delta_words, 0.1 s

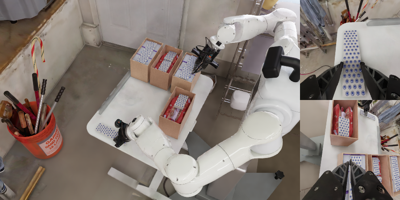R 221 1023 887, -46 87 -18, -84 -36 42, 0. L -154 1191 616, -51 81 28, 51 2 86, 46. Camera 1211, 0 82 57, 100 0 0

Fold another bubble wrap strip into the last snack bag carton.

R right 0 L up 36 near 1 cw 7 close 12
